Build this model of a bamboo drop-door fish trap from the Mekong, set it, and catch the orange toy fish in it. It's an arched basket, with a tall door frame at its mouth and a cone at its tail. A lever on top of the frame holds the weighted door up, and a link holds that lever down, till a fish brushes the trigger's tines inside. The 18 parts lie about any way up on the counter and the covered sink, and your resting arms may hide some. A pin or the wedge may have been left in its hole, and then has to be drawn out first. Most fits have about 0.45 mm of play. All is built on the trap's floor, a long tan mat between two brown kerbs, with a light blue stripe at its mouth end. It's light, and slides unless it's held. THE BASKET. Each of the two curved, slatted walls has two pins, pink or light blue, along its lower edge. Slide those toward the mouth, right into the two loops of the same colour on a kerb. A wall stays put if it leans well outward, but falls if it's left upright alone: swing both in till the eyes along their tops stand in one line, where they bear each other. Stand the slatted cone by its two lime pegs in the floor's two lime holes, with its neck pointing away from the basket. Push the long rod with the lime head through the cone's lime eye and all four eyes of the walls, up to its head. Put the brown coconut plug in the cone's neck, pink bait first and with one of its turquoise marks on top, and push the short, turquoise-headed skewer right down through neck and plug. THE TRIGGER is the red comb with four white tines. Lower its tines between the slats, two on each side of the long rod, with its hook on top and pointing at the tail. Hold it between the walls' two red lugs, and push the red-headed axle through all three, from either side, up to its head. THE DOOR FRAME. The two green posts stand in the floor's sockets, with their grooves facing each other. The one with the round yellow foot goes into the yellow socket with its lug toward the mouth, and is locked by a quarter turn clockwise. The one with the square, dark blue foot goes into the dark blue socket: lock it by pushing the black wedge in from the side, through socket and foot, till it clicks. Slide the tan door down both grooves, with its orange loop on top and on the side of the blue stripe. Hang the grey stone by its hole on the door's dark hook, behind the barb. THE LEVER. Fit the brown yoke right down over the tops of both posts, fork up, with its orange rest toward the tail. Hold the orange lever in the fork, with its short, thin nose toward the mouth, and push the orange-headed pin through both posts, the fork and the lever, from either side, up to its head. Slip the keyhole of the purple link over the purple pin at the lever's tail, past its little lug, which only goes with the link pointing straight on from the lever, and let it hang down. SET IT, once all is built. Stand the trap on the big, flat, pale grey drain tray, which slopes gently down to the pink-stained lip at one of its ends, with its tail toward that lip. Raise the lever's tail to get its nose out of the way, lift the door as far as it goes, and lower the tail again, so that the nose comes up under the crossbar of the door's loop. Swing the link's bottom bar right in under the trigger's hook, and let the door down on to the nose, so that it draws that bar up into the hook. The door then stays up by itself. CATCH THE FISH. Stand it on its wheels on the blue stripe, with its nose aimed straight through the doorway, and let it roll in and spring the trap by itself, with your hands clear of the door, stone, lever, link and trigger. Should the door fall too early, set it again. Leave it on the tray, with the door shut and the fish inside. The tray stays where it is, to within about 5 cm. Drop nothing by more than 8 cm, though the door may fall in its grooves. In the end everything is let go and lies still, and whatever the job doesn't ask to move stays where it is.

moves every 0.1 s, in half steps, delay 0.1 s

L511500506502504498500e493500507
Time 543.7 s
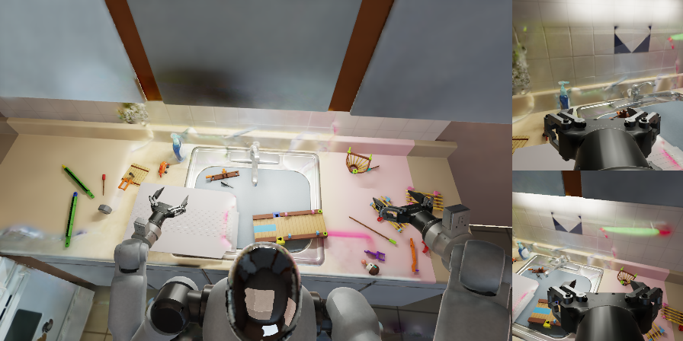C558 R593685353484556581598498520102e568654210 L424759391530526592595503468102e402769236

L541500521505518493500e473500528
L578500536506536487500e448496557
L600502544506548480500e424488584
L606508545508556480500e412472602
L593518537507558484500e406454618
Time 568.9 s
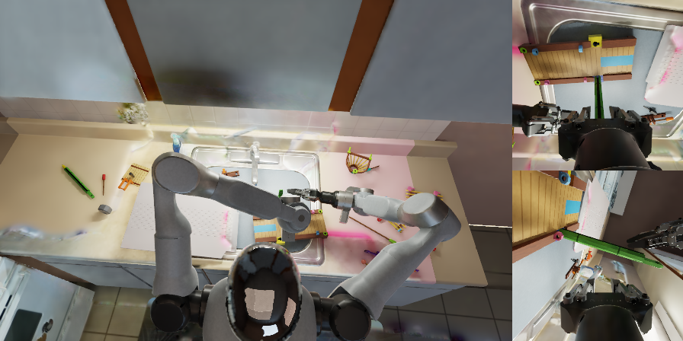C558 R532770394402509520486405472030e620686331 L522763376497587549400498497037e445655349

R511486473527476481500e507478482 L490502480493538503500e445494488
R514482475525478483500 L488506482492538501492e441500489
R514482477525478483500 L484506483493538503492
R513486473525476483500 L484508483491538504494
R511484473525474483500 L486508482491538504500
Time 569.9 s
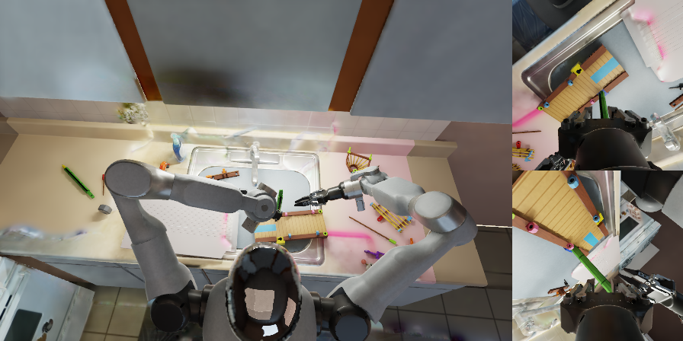C558 R539767378409540487481434427030e619671324 L517765368520593531421497561030e417660345

R490508471522478477500 L487508484491538504500e467508488
R481518467520478476500 L481508495493536505500
R476524470521480474500 L478510502493536503500
R474528468521480474500 L467514519493536503500
R473526466519478474500 L456518537495536507500e546388430
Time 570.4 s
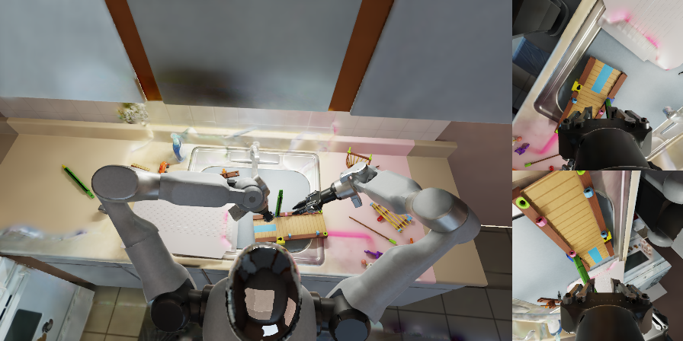C558 R536772372423562482484454412030e612661322 L513767366526595516446500584030e409664343

R476524470516482477500 L439520556500532510500e543410447
R479518474515484481500 L431522564500528512500e520464476
R481518477513486483500 L440522560498520511500
R482518479513486483500e449464501 L453520554499520506500
R483518477513486481500e445462502 L452522556499522506500e521490502
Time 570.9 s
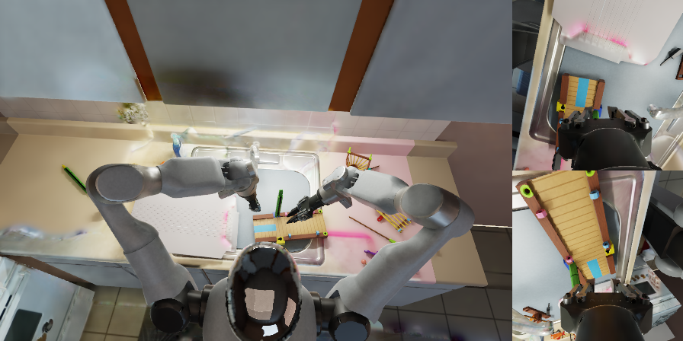C558 R532778366439577482490470405030e603652322 L501772379522597509472498596030e414652336

R485520476515484481500 L454520556499522506500e544470498
R489510484508490488500 L467508539501512506500
R489510484508492488500 L467510539501510504500
R489516486512490486500 L462516544499520506500e542486506
R483518477513484483500 L450522556499522506500e551488513
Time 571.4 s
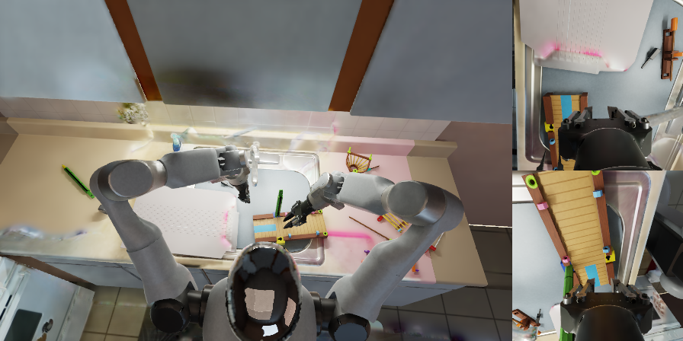C558 R529782363451586486495481402030e593646322 L492776389519598505489497599030e418651338

R489512484508490488500 L465512541501512506500
R489512484508492488500 L467512541501512506500
R489518484512490486500e486496501 L463518544499522506500
R483520477513486481500e487498505 L450522558499522506500
R485510485506490491500 L469512539501512504500
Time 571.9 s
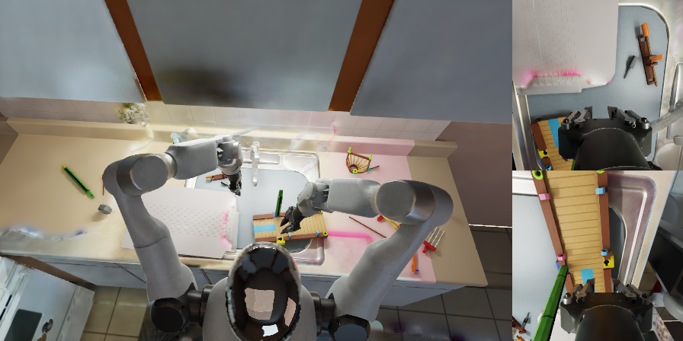C558 R526786359464593491502491400030e586643323 L482781400514599501508497600030e426651341

R487514484505492493500 L471512538501512504500
R490522488506494491500 L463516544501520506500
R486526480506490489500e496514521 L450522558501522508500
R491518485503494493500e520522519 L470512536501512504500
R488514490502498498500 L472512536501512504500
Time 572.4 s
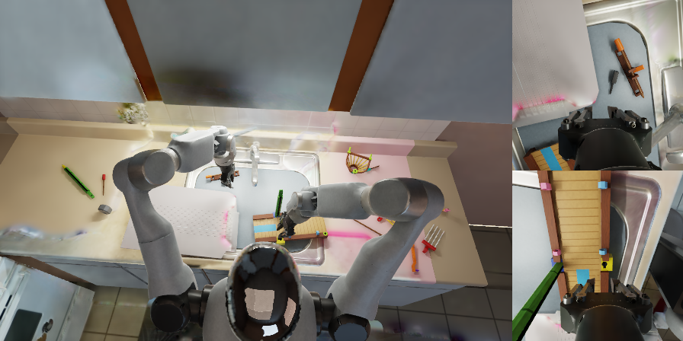C558 R524791356473596495509497400030e584644325 L473785411509600500524497597030e428656347

R493516495 L468514537499516504500
R493516493502496498500e512520518 L465516541499514504500
R495514495e519524517 L472510536501512504500
R493508495 L484506521503508504500
R497504496 L487506515500506502500e491516508
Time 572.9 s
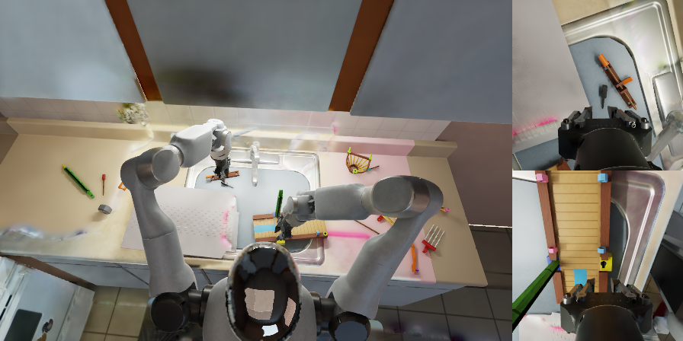C558 R522794356474597496510498401030e587648329 L466788419506600499536498593030e430661351

L488508514500506502500e490520510
Re523516504 L489506516500504500500
Re527518505 L492504512500504500500
R497500496 L490504512500504502500
L490506510
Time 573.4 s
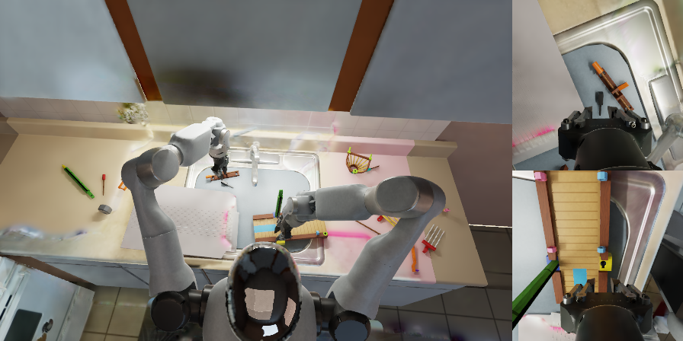C558 R522794355474597496510498401030e590651330 L463789422505600500541498591030e429664353

L490506510498504502500
L490504510
Re519514503 L495502507e489512504
Re519514503 L496502503e488508502
hold
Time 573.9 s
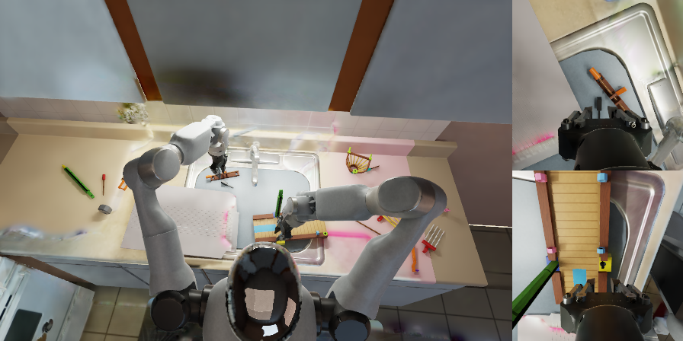C558 R522794355475597496510498401030e592651330 L461789424503600499543500590030e429666354

hold
hold
R498510500
R496518501
R496520501
R498512502
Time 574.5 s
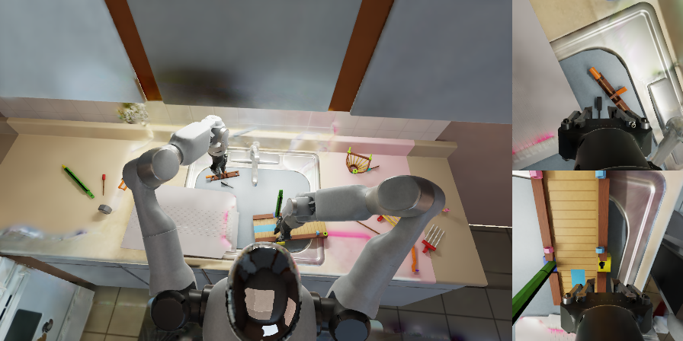C558 R522797355474597495510498401030e592653332 L461790424503600499543500590030e428667354

R498510502
R497512505
R496514503
R496514503e509520513
R498512502e510520512
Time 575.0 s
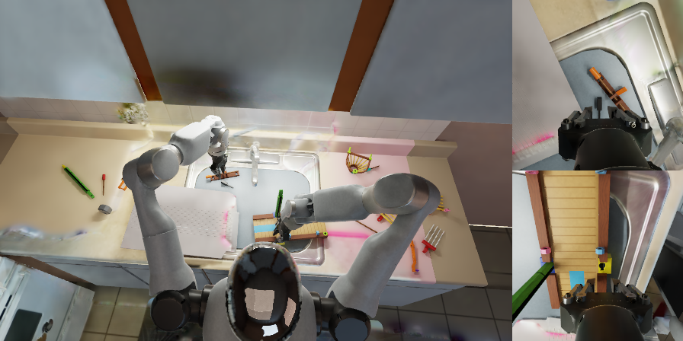C558 R521800355475597495511498401030e591655334 L461790424503600499543500590030e428667354

R496506503
R498504502
R500504502502500498471
R502504502502500498471
R502502500500500498481
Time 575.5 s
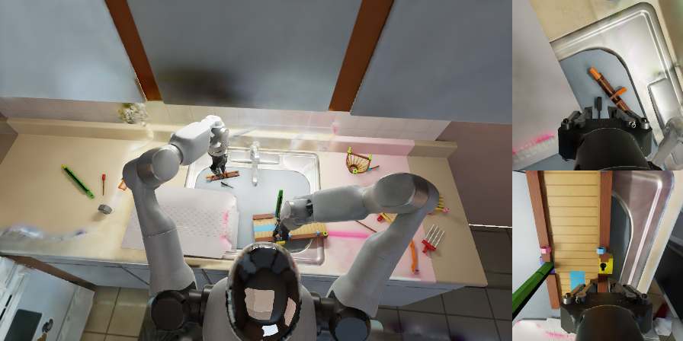C558 R520800355475597496511499401019e592657335 L461790424503600499543500590030e428667354

R504498501500500498482
R502498502500500500482
Re505506503
hold
hold
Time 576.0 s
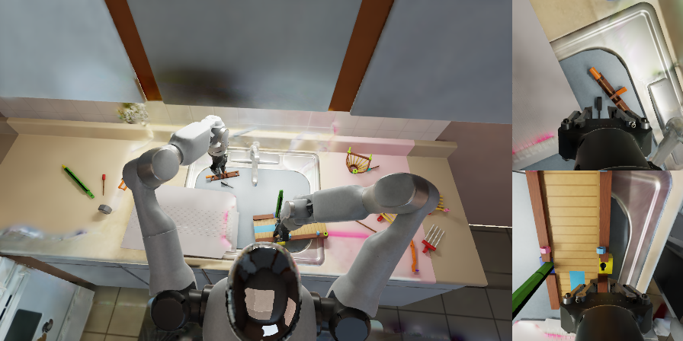C558 R521800355475597496511498401019e592657335 L461790424503600499543500590030e428667354

hold
hold
R495498495500504500490
R488498490500506500490
R483498485500506500490
R483498487
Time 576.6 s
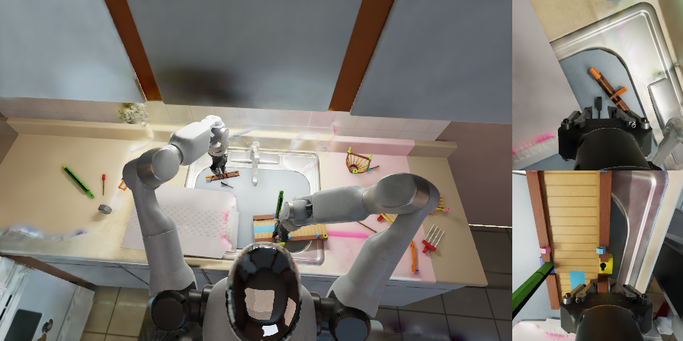C558 R520800354475597496507498400019e593657335 L461790424503600499543500590030e428667354

R488500488500502500490
R491500494
R490500492500504500490e505510505
R488500490e505510507
R488500490500504500490
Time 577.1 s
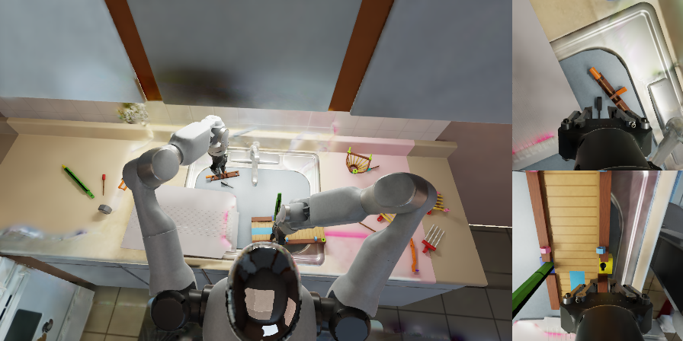C558 R517800351475597497504498400019e592658336 L461790424503600499543500590030e428667354

R491500494
R495500497
hold
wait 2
L502520500
L502540500500502500500
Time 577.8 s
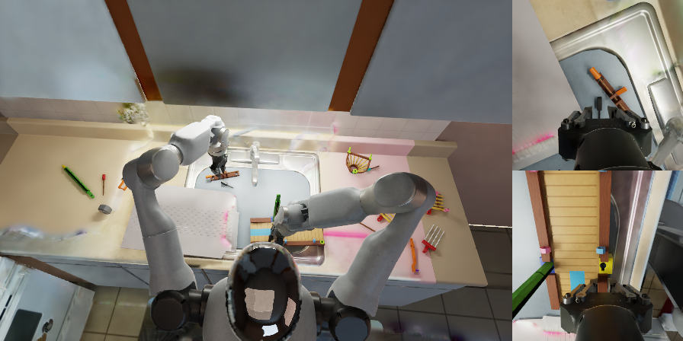C558 R516800350475597497503498400019e592659337 L461790424504600499543499590030e428667354

L501550496
L500542498
L500534500
L500524500
L500518500
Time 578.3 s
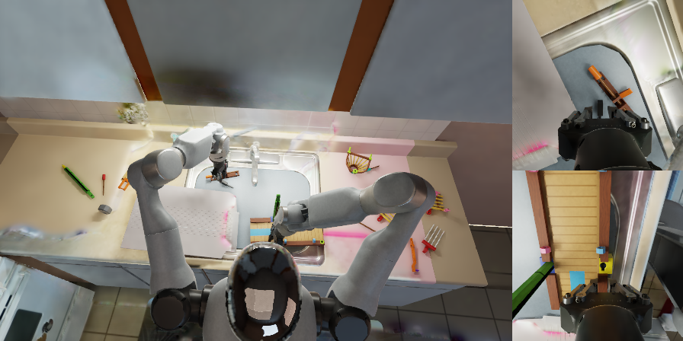C558 R516800350475597497503498400019e592659337 L462800423504600498543500590030e429672357

L500516500
L500516500
L500516500
L498516500
L498516500
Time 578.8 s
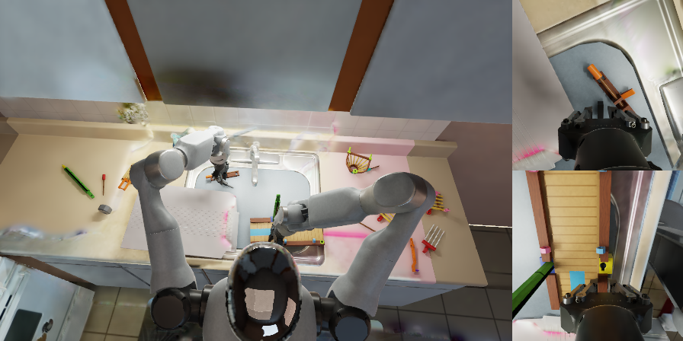C558 R516800350475597497503498400019e592659337 L462804423504600499543500590030e429674358

L498512500
L500506502
hold
L498500502502500502470
L498500500502500502470
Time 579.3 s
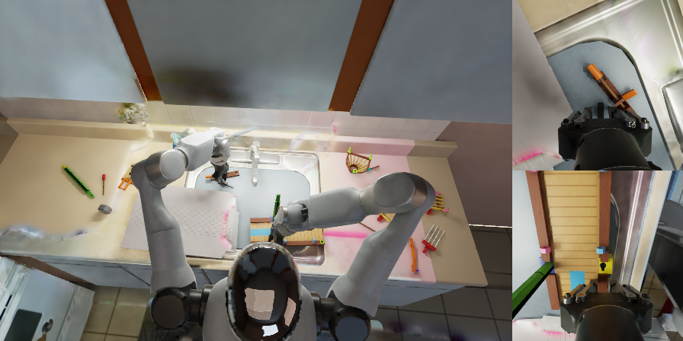C558 R516800350475597497503498400019e592659337 L462806423504600499543500590025e429675359

L500500498500502502480e492504500
L500500500500500500489e492506500
L502500500500500500489
L498500502500500500489
hold
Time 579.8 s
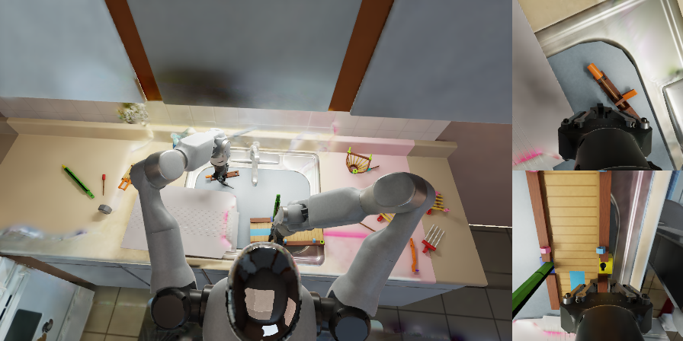C558 R516800350475597497503498400019e592659337 L462806423503600499543499590011e429675359

hold
hold
hold
L500486498
L500470500
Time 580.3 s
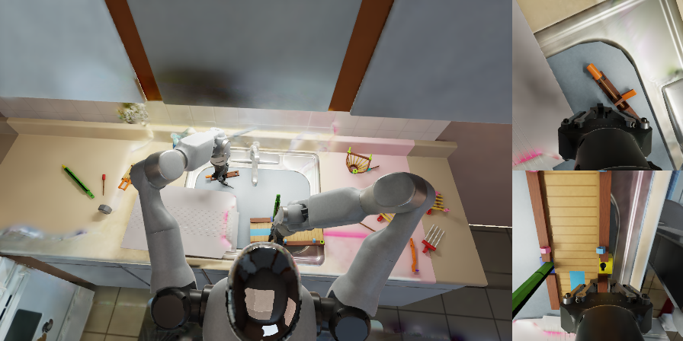C558 R516800350475597497503498400019e592659337 L462806423503600499543500590012e429675358

L500444502
L502430502
L502412502
L504402499
L504410489498504502490e513446471
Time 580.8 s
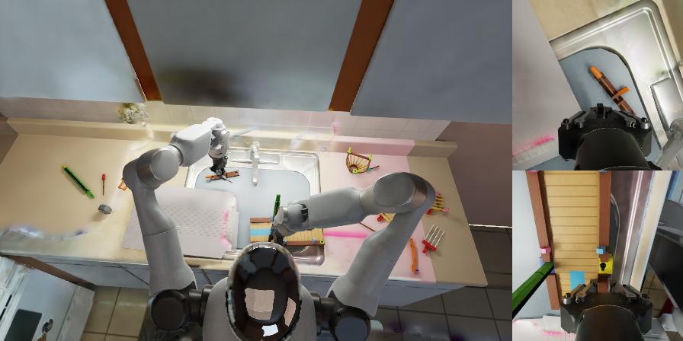C558 R516800350475597497503498400019e592659337 L461790423503600499543500590012e428668354

L504426477495508505490e519454474
L502462455488514510490
L503486440484516511490
L503510430482520514490
L503520430482520514490
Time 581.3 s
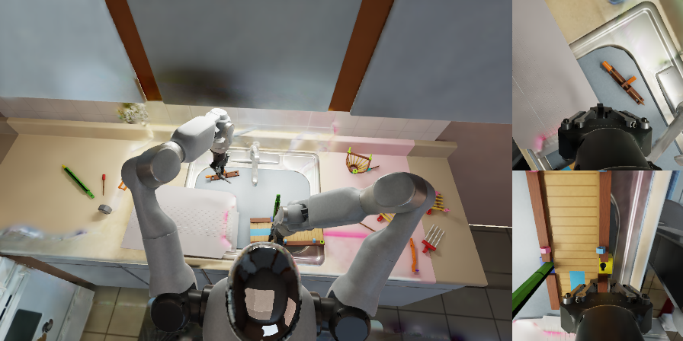C558 R516800350475597497503498400019e592659337 L462778414495599490551511585012e432659350

L503522440484516511490
L501520439484516511490
L499518431484520511490
L502516435483518509490
L499510433483516507490
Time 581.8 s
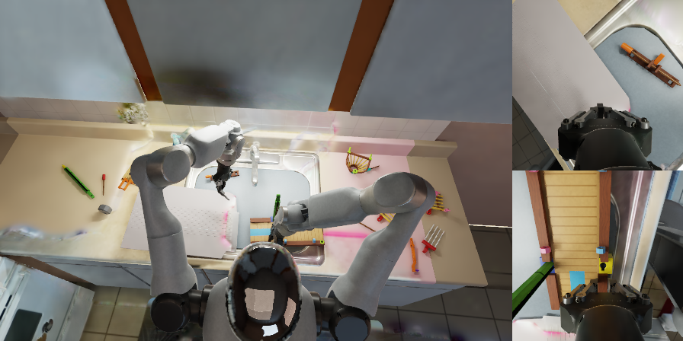C558 R516800350475597497503498400019e592659337 L462782398482596478562528573012e437659351

L497506429483518509490
L496506425483520509490
L498502425483520507490
L494500424483518507490
L494498426483518507490
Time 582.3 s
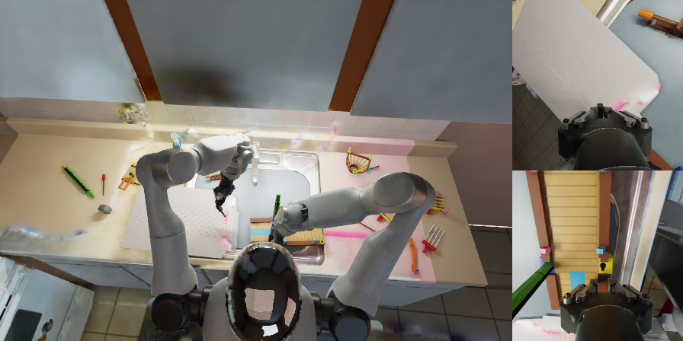C558 R516800350475597497503498400019e592659337 L461784380472590468569543558012e441658350

L510498435484522503490
L524500445485524499490
L548500477490522492490
L564500504495520487490
L547500513500512490490
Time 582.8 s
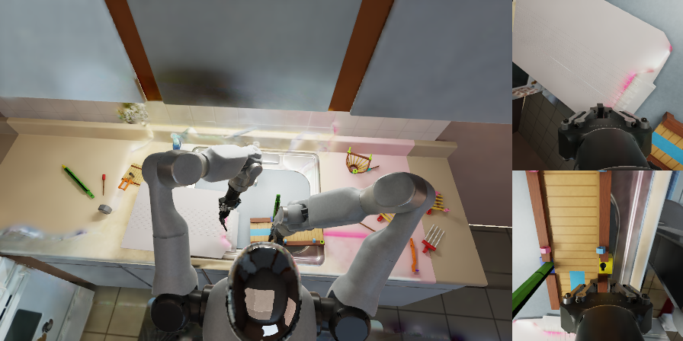C558 R516800350475597497503498400019e592659337 L467784368466587464579547539012e445657350

L545500522502508487490
L555502532501510485490
L567500542503512483490
L544500528502508489490e495522515
L544504526502506487490e491526516
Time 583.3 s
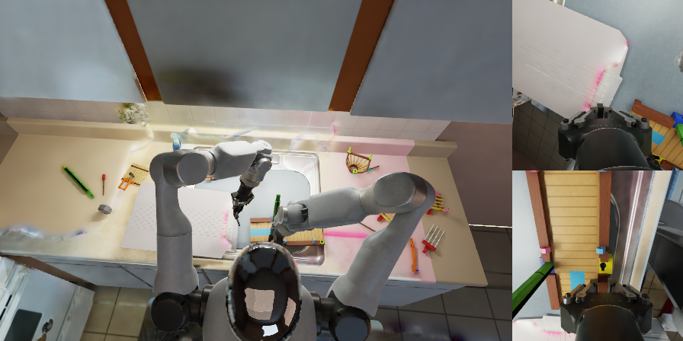C558 R516800350475597497503498400019e592659337 L480784375473591467587537531012e448660353

L557508530501508484490
L568510538503512481490
L541506525502508489490
L539512523502506489490
L551520531503510485490e498540523
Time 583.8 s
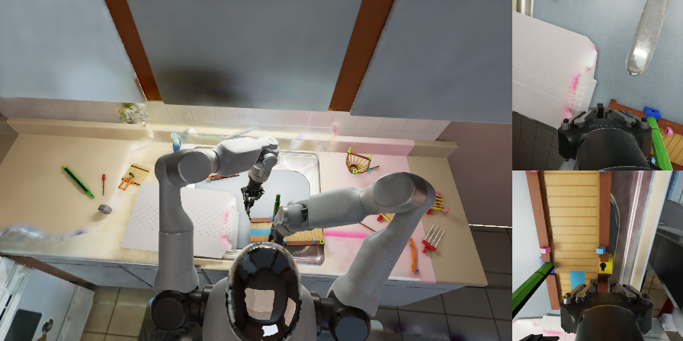C558 R516800350475597497503498400019e592659337 L492786381481594470593526525012e448666356

L564526535503512483490e499552527
L541514521500506490490
L539518521502506489490
L550528527503512485490
L561538529503514483490e504556524
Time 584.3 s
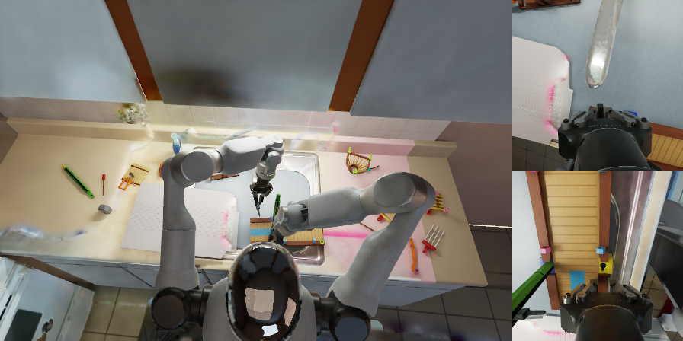C558 R516800350475597497503498400019e592659337 L503791388490596474597515517012e449674361

L538524519502508489490e492550520
L536522516502504489490
L537524522502506489490
L536528518502508489490
L529524515502506491490e500538512
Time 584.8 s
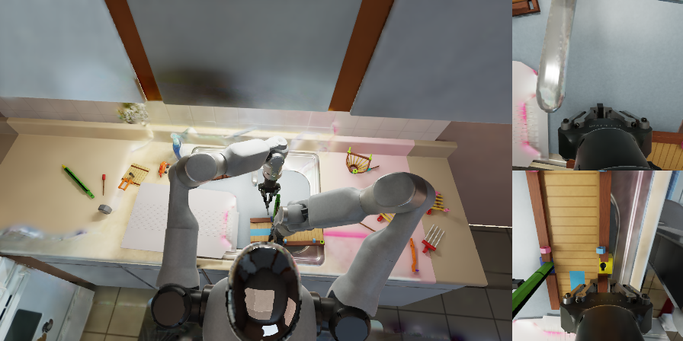C558 R516800350475597497503498400019e592659337 L513798393497597476599505510012e450684364

L520514510501504496490e494534509
L515512505499502496490
L514512508501502496490
L513512506
L513512504499502496490
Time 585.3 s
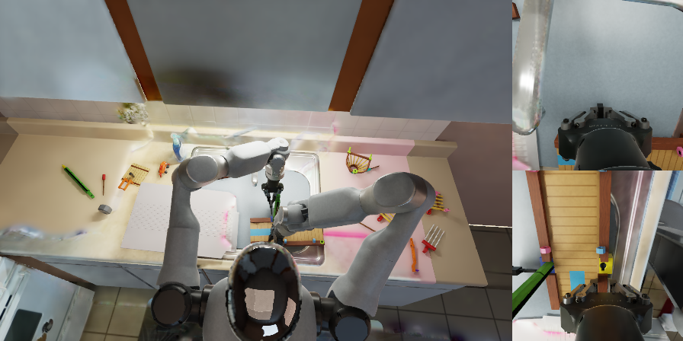C558 R516800350475597497503498400019e592659337 L517802396500597478600501507012e451691366

L511512506
L509512506502502498490
L511510504502504498490
L508506500e496516503
L504502501e494514503
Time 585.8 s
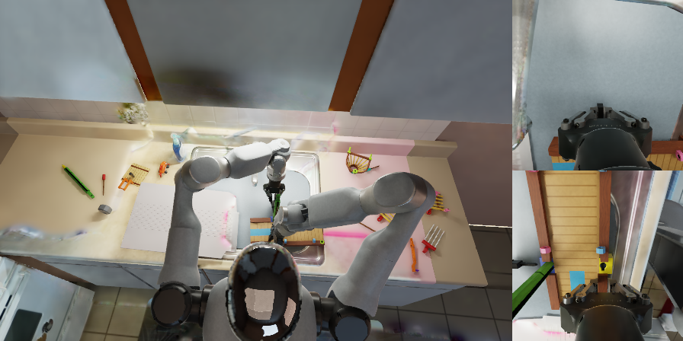C558 R516800350475597497503498400019e592659337 L520805397502598478600499504012e452693367

hold
hold
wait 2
L500500498502498500490
L499500496504496501490
L500498488
